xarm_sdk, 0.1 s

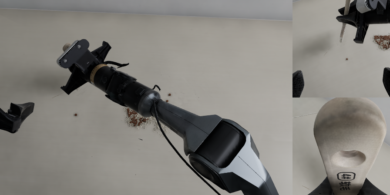R 421 209 177, 59 68 -43, 79 -60 15, 19. L 236 285 304, 62 -24 -74, -37 -93 0, 99. Camera -9 -11 835, 44 2 -90, 5 -100 0
right.set_servo_cartesian([421.0, 208.9, 176.7, 160.7, -62.8, 70.2])
right.set_gripper_position(163)
left.set_servo_cartesian([236.3, 285.4, 304.1, -179.8, -41.9, -21.6])
left.set_gripper_position(839)

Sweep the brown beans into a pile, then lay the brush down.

right.set_servo_cartesian([449.7, 208.6, 161.1, 178.1, -71.4, 56.1])
right.set_gripper_position(0)
left.set_servo_cartesian([236.3, 285.5, 303.9, -179.7, -41.9, -21.7])
left.set_gripper_position(843)
